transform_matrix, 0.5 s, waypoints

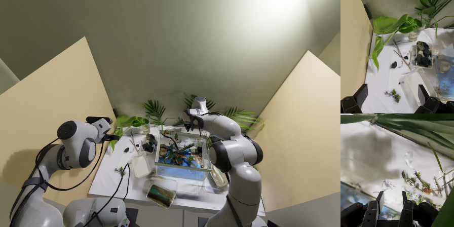R 662 -135 139, -1 7 -100, 41 -91 -7, 36. L 349 373 389, 47 0 -88, 4 -100 3, 88. Camera -73 -5 1109, 68 4 -73, 10 -99 3
right matrix: 0.911 0.412 -0.013 0.662 0.412 -0.909 0.066 -0.135 0.015 -0.065 -0.998 0.139; gripper: 0.036
left matrix: 0.880 0.042 0.473 0.349 0.051 -0.999 -0.005 0.373 0.473 0.028 -0.881 0.389; gripper: 0.088

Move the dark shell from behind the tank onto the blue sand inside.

right matrix: 0.897 0.443 -0.006 0.679 0.442 -0.895 0.061 -0.156 0.021 -0.057 -0.998 0.060; gripper: 0.037
